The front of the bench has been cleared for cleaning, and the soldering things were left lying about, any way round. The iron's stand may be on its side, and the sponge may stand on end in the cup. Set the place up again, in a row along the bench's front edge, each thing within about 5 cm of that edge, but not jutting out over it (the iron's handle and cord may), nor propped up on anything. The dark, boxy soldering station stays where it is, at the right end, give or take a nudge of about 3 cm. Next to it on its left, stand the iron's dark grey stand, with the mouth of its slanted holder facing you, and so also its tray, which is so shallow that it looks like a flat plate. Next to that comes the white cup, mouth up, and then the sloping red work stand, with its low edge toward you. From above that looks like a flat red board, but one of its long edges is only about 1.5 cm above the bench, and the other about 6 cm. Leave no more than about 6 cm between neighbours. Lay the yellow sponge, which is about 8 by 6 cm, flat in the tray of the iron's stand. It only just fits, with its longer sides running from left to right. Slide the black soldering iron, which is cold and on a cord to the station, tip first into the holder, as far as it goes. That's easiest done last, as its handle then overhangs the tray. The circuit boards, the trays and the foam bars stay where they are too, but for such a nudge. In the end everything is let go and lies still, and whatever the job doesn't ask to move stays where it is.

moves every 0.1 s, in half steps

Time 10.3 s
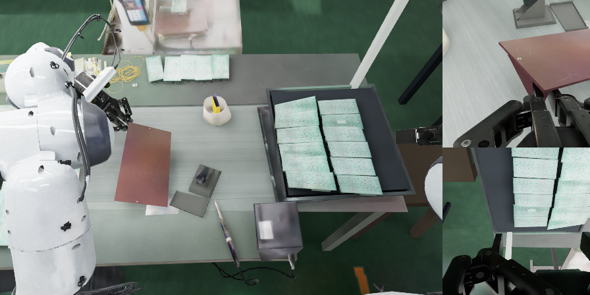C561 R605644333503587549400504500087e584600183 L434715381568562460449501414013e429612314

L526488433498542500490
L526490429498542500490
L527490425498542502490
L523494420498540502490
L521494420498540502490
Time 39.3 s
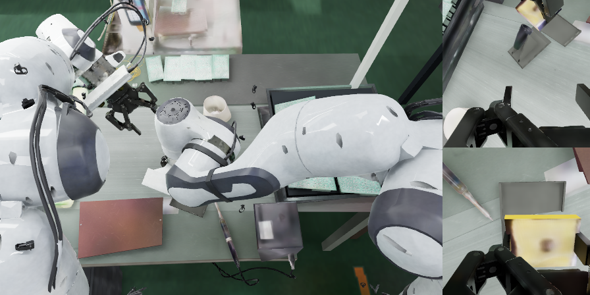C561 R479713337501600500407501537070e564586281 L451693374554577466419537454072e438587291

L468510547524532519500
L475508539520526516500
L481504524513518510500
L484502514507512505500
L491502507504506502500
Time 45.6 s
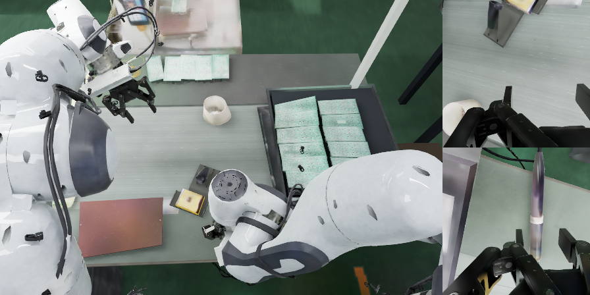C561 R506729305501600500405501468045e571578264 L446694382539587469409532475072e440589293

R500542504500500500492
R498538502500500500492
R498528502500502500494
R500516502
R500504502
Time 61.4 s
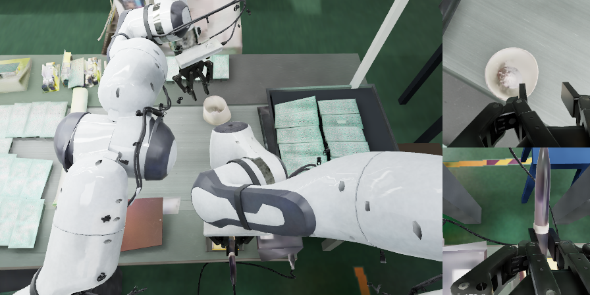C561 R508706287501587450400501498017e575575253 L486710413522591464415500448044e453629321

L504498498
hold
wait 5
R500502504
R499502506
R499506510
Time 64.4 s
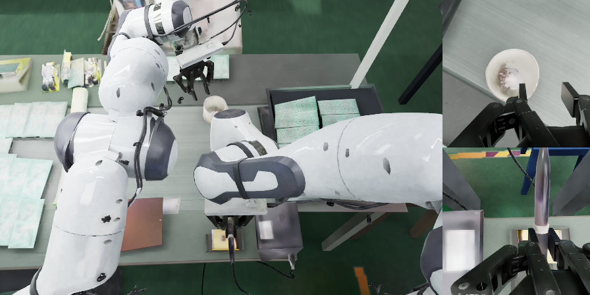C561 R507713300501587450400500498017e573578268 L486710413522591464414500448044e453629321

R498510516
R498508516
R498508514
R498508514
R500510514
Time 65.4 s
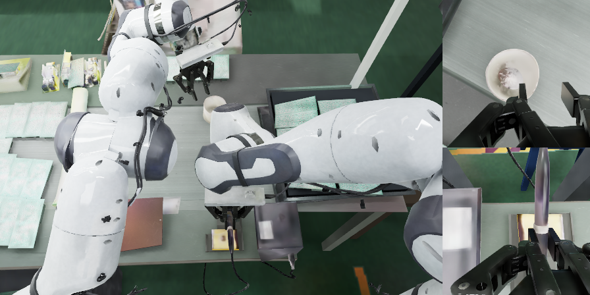C561 R507716306501587450400500498017e573581275 L486710413522591464414500448044e453629321

R500510516
R500510516
R500500500
R500500500500500500490
hold
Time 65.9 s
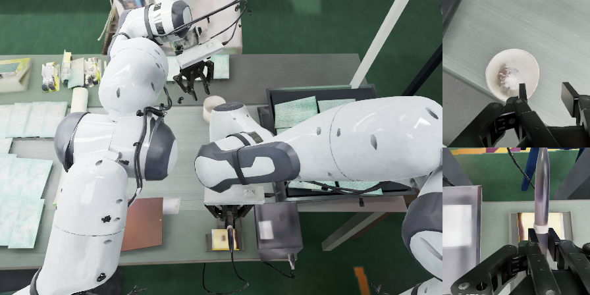C561 R507716306501587450400501498017e573582276 L486710413522591464414500448044e453629321

hold
hold
hold
R500502502500500500521 L502510496
R500502502500500500521 L505520493
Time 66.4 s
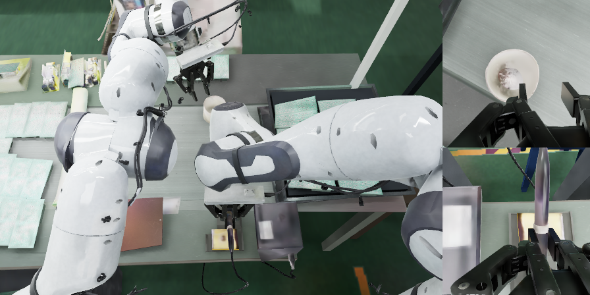C561 R507716306501586449400501498017e573582276 L486710413522591464414500448044e453629320

R500494504500500500521 L510536485
R499488508500500500512 L510546481
R500470518 L510546481500498500488
R501454524 L512542483500498500488
R525436531506498505500 L512534487500500500492
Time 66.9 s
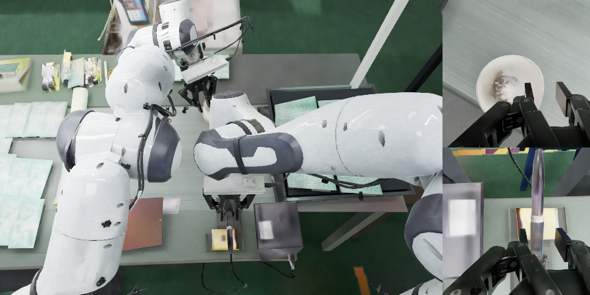C561 R507709311501587450400500498037e574580273 L489722408521591464415499448031e456626319

R549430532509498511500 L510534487
R584428526512500517511 L507524491
R602434520514500520511 L505516494
R613438517518500522519 L504502498
R613438515518500522511
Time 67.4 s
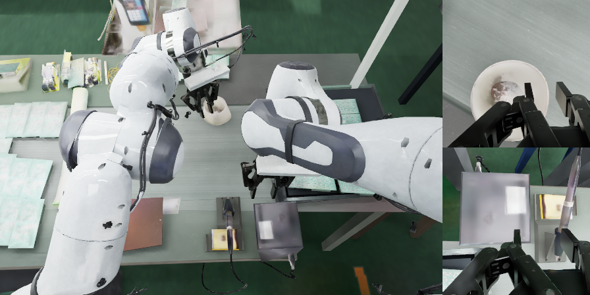C561 R531691319486591462401484496054e580574248 L490726406521591464415499448032e457626318

R611440515516500522509
R611442515516500522500
R595452513514500520511
R582460507512498516511
R552476504507498509509
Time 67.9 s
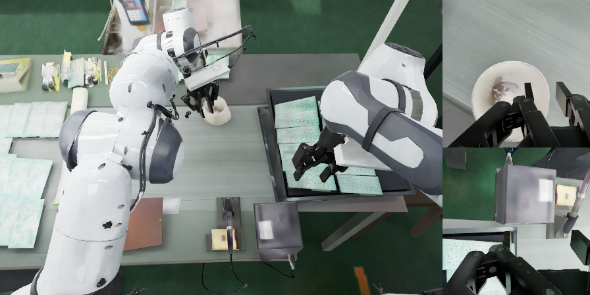C561 R554678323471592473405468493070e584574229 L490726406521591464415499448032e457626318

R536486502504500504500
R516496500
R506498499
hold
hold
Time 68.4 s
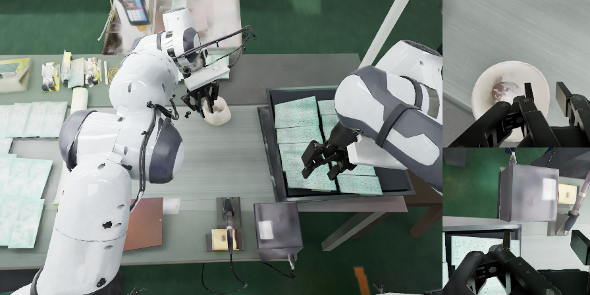C561 R558676324469592475406466493070e584575228 L490726406521591464415499448032e457626318

L500500500500500500468
L500500500500500500468
L500500500500500500472
L500500500500500500482
L500500500500500500492
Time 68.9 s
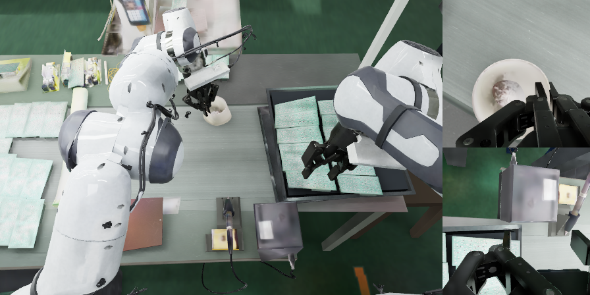C561 R558676324469592475406467492070e584575227 L490726406522591464415499448008e457625318

L500502498500500500492
L500502500500500500492
L500502500
L500500500
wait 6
L500494500
L500488500
L494472485500510500492
L485460470500518500492
L473462436500532500492
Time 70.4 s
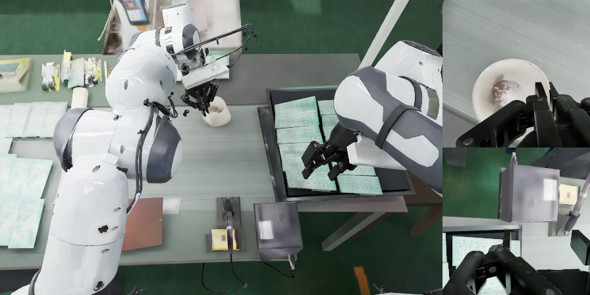C561 R559676324470592475406467492070e584575227 L489722404519590462411500454008e457622317

L466476413500544500492
L462488395500550502492
L462490393502554500492
L462492391502556500492
L462494391502554500492
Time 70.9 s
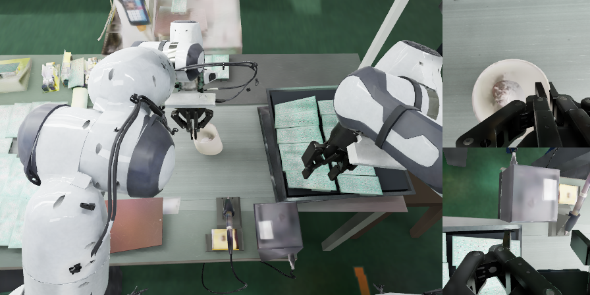C561 R559677324470592475406467492070e584575227 L479717376498590457400500505008e457600301

L466498391502554500492
L468498392502554500492
L470500392504554500492
L472500392502554498492
L476502391502554498492
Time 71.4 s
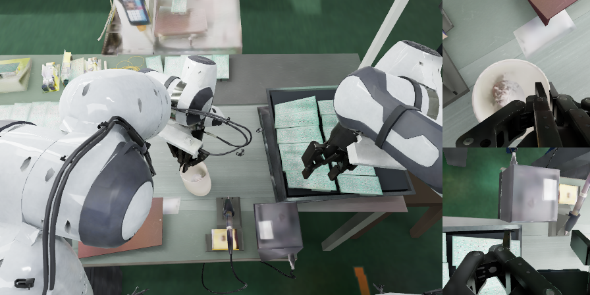C561 R559677324470592475406467492070e584575227 L472717347477590463416501554008e453584282

L476504393502554500492
L480506393504554500492
L482506393502554500492
L484506410502544498492
L488508426502536498492
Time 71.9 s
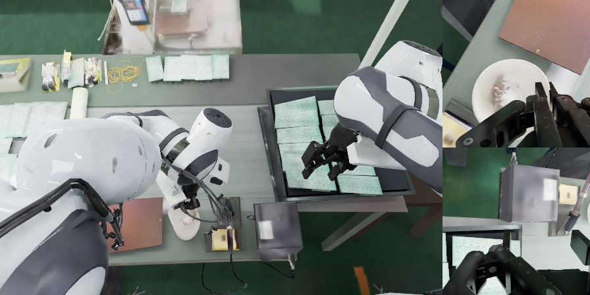C561 R559677324470592475406467492070e584575227 L469719321463590478449501586008e447576263

L493510455502524498492
L495510469502516500492
L497504490500506500492
hold
hold
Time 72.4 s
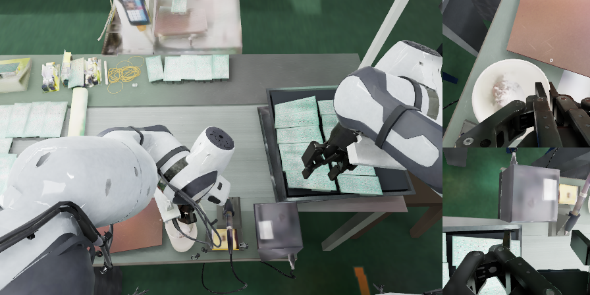C561 R559677324470592475406467492070e584575227 L468721315462591482458500591008e446575259

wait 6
L502506500500498502492
L504512500
L506522501500496504492
L506526503
L504522502
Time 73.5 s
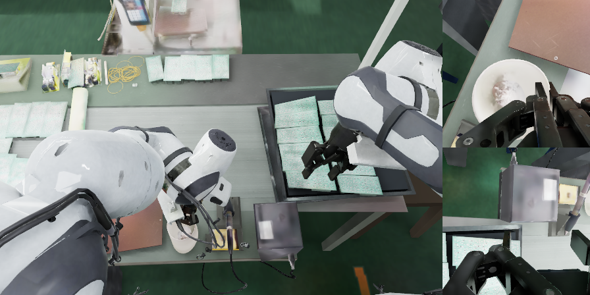C561 R559677324470592475406467492070e584575227 L468725315461590480456500590008e448576262

L502514502
L500504502500500502520
L500502502500500502520
L500502504500500502519
L500502502500500500510
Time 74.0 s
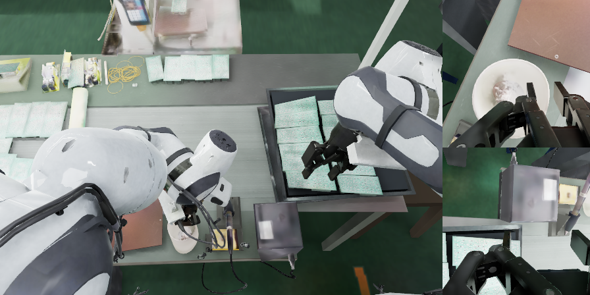C561 R559677324470592475406467492070e584575227 L468726315460590480456500590027e449576263

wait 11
L504492502
L507484505
L517462508
L523446509
L526424519
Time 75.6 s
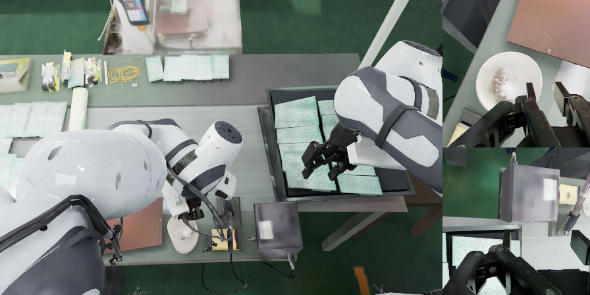C561 R559677324470592475406467492070e584575227 L471720318460590481456500590028e448575261

L523414531
L512402552
L503398563
L494404566
L495414560
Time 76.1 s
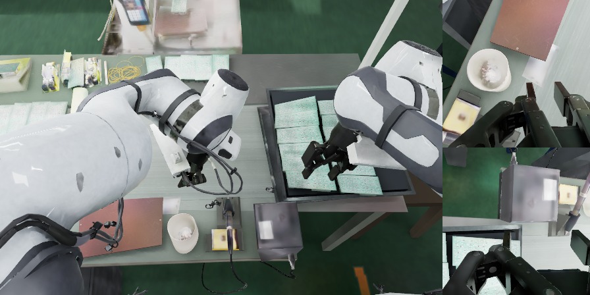C561 R559677324470592475406467492070e584575227 L474695331461590481456500590028e444574256

L499442540
L499462528
L499488510
L500496502
hold
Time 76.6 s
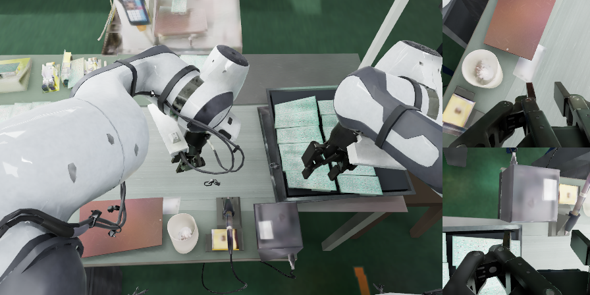C561 R559677324470592475406467492070e584575227 L473687338460590480456500590028e444574258

hold
hold
hold
hold
hold
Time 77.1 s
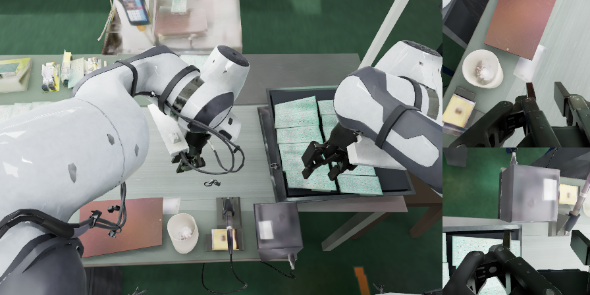C561 R559677324470592475406467492070e584575227 L473687338460590480456500590028e444574258

hold
hold
hold
hold
hold
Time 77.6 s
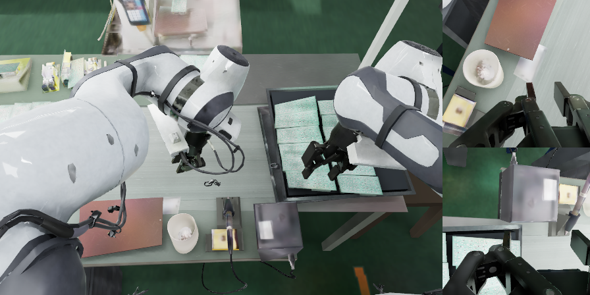C561 R559677324470592475406467492070e584575227 L473686338460590480456500590028e444574258

done
